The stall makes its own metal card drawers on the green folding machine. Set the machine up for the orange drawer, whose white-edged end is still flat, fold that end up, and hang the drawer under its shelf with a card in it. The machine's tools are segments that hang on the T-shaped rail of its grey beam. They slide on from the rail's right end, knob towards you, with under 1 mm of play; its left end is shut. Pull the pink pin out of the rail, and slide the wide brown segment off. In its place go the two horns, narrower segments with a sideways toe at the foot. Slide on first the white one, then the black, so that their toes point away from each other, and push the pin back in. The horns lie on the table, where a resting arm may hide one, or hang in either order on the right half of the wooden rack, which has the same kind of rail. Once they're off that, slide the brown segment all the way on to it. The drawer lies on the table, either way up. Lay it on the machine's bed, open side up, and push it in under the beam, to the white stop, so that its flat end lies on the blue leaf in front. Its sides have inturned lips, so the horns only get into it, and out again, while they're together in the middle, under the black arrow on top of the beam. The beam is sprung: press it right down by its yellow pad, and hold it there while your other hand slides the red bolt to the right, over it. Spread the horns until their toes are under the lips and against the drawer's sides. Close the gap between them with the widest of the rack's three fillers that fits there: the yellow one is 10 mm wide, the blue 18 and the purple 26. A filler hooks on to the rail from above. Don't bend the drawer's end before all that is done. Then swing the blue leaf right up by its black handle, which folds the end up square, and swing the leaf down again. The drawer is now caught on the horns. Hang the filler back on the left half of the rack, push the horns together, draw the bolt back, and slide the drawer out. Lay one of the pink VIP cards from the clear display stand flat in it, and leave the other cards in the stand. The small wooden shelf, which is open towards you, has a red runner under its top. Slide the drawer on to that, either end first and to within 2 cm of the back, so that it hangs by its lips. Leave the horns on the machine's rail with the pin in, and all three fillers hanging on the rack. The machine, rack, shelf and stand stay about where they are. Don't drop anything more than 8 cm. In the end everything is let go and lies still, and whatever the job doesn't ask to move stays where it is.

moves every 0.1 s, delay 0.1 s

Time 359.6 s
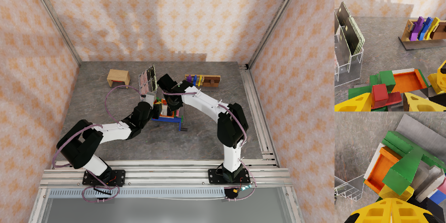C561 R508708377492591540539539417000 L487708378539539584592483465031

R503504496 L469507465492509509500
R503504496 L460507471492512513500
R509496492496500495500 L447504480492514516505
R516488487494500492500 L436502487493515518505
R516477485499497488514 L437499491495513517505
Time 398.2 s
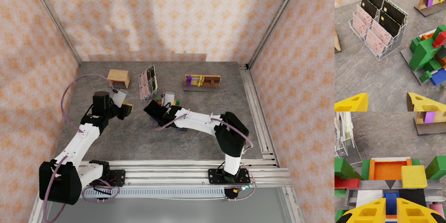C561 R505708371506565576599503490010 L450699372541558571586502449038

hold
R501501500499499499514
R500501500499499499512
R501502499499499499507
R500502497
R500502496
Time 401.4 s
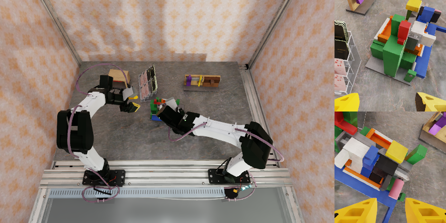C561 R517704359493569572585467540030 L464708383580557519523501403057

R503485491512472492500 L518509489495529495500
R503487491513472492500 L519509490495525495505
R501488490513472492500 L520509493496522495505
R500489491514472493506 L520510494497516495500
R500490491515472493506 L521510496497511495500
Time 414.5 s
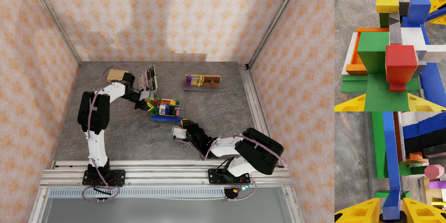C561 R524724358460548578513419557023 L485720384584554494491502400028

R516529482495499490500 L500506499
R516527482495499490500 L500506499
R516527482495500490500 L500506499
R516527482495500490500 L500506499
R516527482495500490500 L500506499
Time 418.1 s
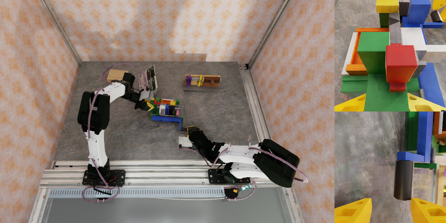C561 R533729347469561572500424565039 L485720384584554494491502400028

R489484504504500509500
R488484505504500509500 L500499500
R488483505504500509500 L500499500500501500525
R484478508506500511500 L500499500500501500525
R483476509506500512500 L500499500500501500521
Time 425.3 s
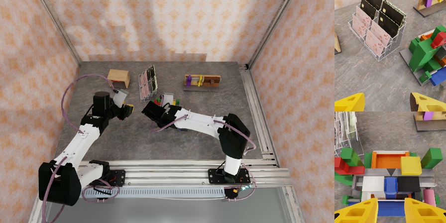C561 R505705366507567574600498492024 L451698371541557571586503449044

R495499512508501503500
R494499511506500503500
R494501511504500503500
R494502509503500503500
R494503508502499503500
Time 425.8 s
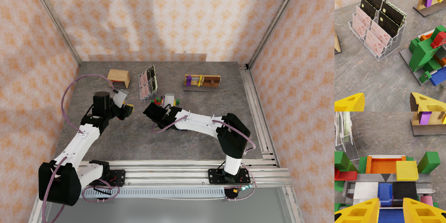C561 R506706368508564577600498491024 L451698371541557571586503449044

R493507506
R494509506500499502500
R493508506
R492507505
R492507504
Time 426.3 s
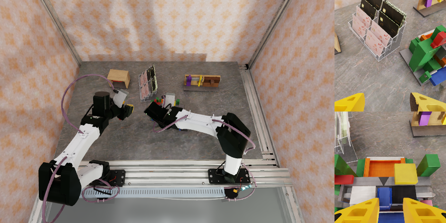C561 R507707369508563577600499491024 L451698371541557571586503449044

R492508503
R492508503
R492508503
R492507503
R492507502
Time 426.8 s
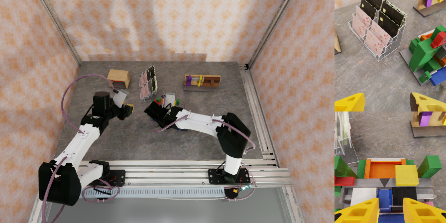C561 R506707370507563577600500491024 L451698371541557571586503449044

R494506501
R496503500
R497501500
hold
hold
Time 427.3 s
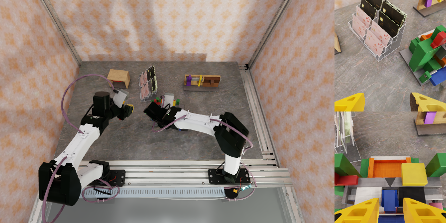C561 R505709370506564577600501492024 L451698371541557571586503449044

hold
hold
R500500500499500499495
R500500500499500500495
R500499500500500500495
R500498500500500500495
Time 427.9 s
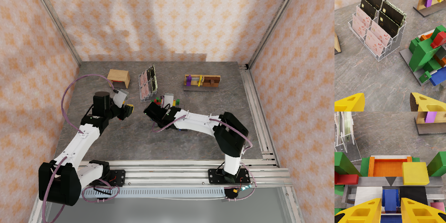C561 R505709370506564577600500492018 L451698371541557571586503449044

R501498500500500500495
R501498500500500500495
R501498500500500500495
R501498500500500500495
R501498500500500500495
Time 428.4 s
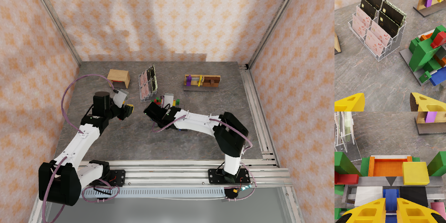C561 R505709370506564577600500492010 L451698371541557571586503449044

R501498500500500500495
R501498500500500500495
R500498500500500500509
R500498500
R500498500
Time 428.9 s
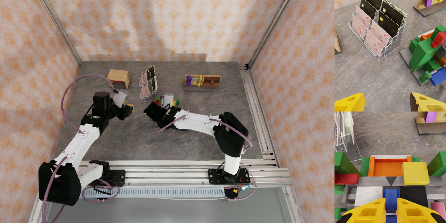C561 R505709370506564577600500492010 L451698371541558571586503449044

R501498500
hold
R500498500
hold
R500498500
hold
R500498500
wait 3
R502494500
R503489499501500499500
R504485498500500498500
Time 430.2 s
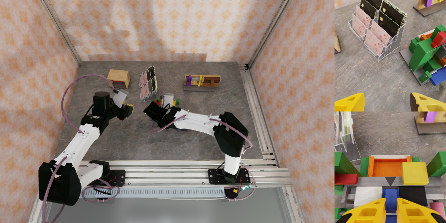C561 R505709370506564576600500492010 L451698371541558571586503449044

R505481498
R502481500502501500500
R499482502503501503500
R499486502503501503500
R500489501503501502500
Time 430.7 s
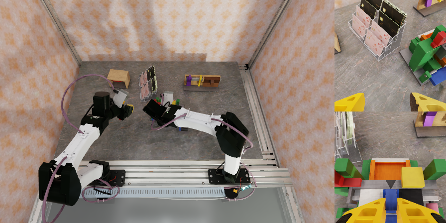C561 R504705370507565576600499492010 L451698371541558571586503449044

R501490501502501502500
R501490501503501502500
R500491501503501502500
R501491501503501502500
R501492501502501502500
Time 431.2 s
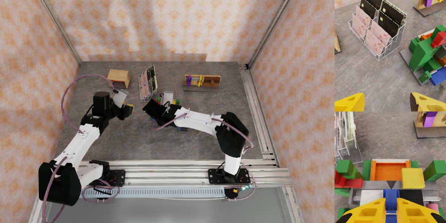C561 R504705370506565576600499492010 L451698371541558571586503449044

R501493501
R500495501
hold
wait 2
R501497493501501499506
R502496484500502499500
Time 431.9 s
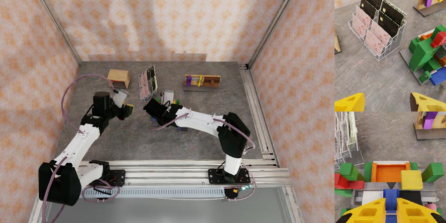C561 R505703370506564577600500492010 L451698371541558571586503449044

R503492475
R502489467499501498500
R504483471498499497500
R506478479497498496500
R514468494495497495500
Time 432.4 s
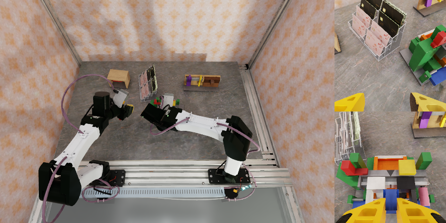C561 R504697362506563577600501492010 L451698371541558571586503449044

R519459505493496494500
R521449513493494494500
R523446519493494494500
R522453525493492495500
R519462529493490495500
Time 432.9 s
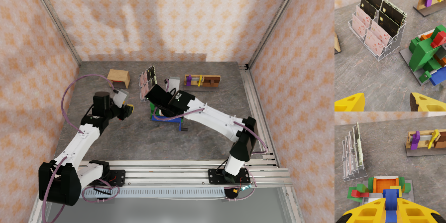C561 R511670371505562579600503492010 L451698371541558571586503449044

R518471541495489498500
R514477550499488501500
R515495556500488501500
R512508560502488502500
R511523560504488502500
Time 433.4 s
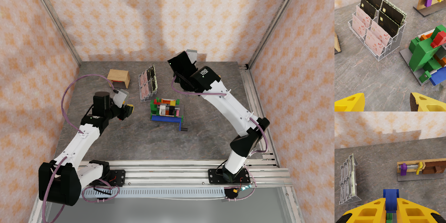C561 R527655390502559581600506493010 L451698371541558571586503449044

R511537561505488502500
R509554554505489502500
R507556549506489503500
R502562542506490504500
R500565539506490504500
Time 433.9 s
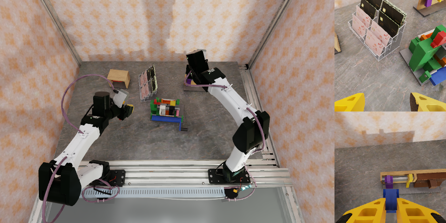C561 R541677407504560580600502494010 L451698371541558571586503449044

R499566534504491503500
R499570530502491502500
R496562529500492502500
R495553528499493502500
R495537525498494501500
